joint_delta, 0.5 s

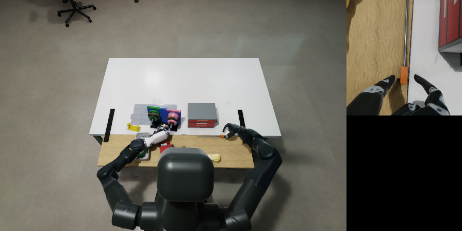R joints -78 -51 113 33 48 -4 2, 547 -280 35, -10 38 -92, 99 9 -8, 32, tips 8 89 174, 9 141 188, -5 90 119, -23 94 124, -42 95 121. L joints -43 37 -49 18 127 10 33, 553 115 94, 99 -11 -10, -12 -99 -1, 38, tips -14 106 165, -14 169 173, 1 110 113, 22 112 112, 38 116 113. Camera -89 12 1257, 53 4 -85, 4 -100 -1

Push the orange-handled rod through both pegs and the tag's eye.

R510503497507498492494498t500500500i500501500l500500500 L503498502501502500500462t500500500i500501500l500500500
